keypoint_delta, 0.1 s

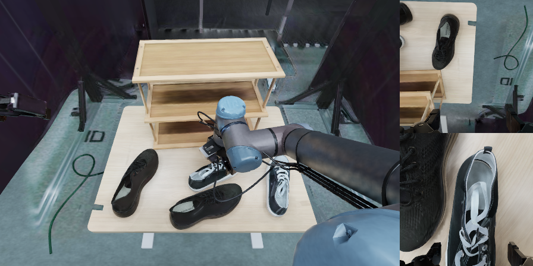R 79 692 387, -1 100 1, -57 -2 82, 88. L -364 321 297, 1 86 50, -100 2 -1, 88. Camera 761, 0 79 61, 100 0 0

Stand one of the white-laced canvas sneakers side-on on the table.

R500541499500500500500500500
